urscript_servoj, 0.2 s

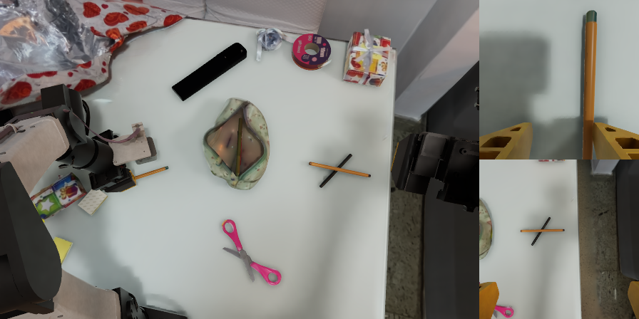R joints -12 76 99 -82 -6 -10, 278 -223 322, 51 -1 -86, -1 -100 0, 94. L joints 27 102 57 -44 17 87, 286 276 19, 16 -24 -96, -86 -51 -2, 41. Camera 97 -1 701, 35 7 -93, 19 -98 0
servoj([-0.2087, 1.3249, 1.7231, -1.4392, -0.0986, -0.1721]) # right
rq_move(0) # right
servoj([0.4799, 1.7732, 0.9955, -0.7632, 0.2912, 1.5107]) # left
rq_move(143) # left

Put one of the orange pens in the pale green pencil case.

servoj([0.4789, 1.7712, 0.9699, -0.7710, 0.2814, 1.5101]) # left
rq_move(142) # left
